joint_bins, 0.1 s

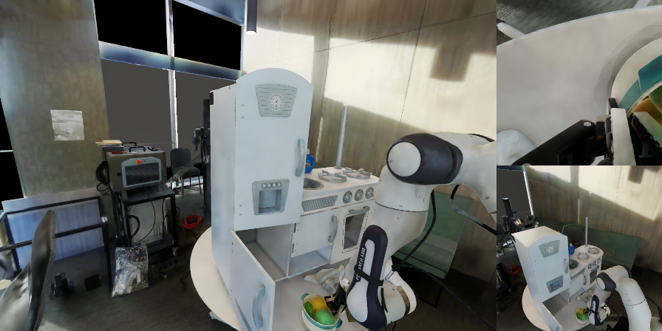R joints -10 39 -2 -146 -8 203 14, 462 -71 49, 30 0 -95, 30 95 9, 5. Camera 44 492 747, 88 -40 -24, -41 -91 3

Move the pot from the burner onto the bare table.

130 128 127 128 129 127 128 0
